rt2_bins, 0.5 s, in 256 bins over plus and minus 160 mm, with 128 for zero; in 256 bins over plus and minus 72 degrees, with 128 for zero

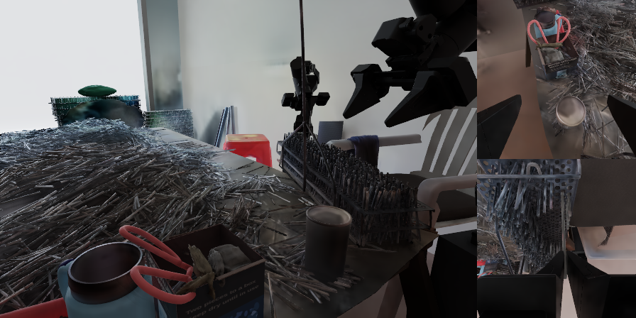R 103 -198 209, 7 68 -73, -99 11 1, 1. L 351 446 283, 75 2 -66, 2 -100 0, 86. Camera 641 804 332, -24 -93 -27, -97 25 0

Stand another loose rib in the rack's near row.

0 123 129 125 128 128 128 255 128 128 128 128 128 128 0
